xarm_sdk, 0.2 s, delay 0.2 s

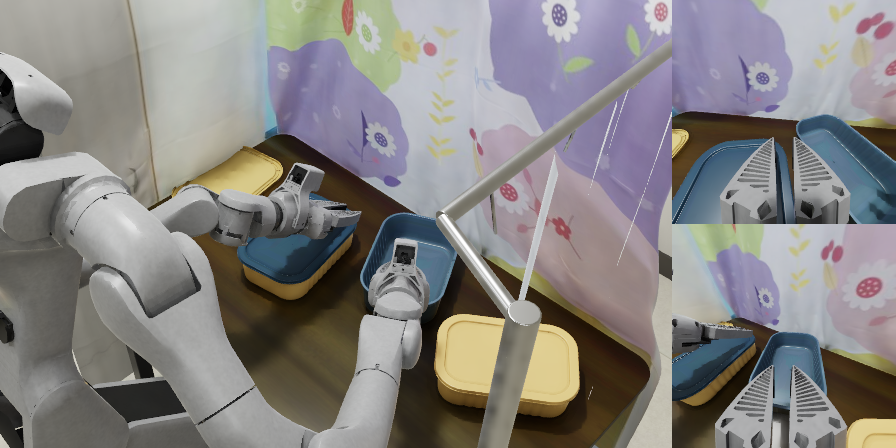R 549 -132 121, 66 53 -53, 60 -80 -5, 29. L 594 51 115, 84 2 -54, 8 -99 8, 30. Camera -289 -806 1255, 51 51 -69, 71 -70 0
right.set_servo_cartesian([549.3, -132.2, 120.9, -175.1, -57.9, 32.8])
right.set_gripper_position(205)
left.set_servo_cartesian([594.2, 51.1, 115.3, 171.8, -57.0, 11.3])
left.set_gripper_position(212)

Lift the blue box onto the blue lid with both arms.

right.set_servo_cartesian([581.4, -199.1, 111.8, -169.4, -57.1, 18.2])
right.set_gripper_position(219)
left.set_servo_cartesian([652.2, 14.7, 110.4, 170.7, -56.5, 15.1])
left.set_gripper_position(220)
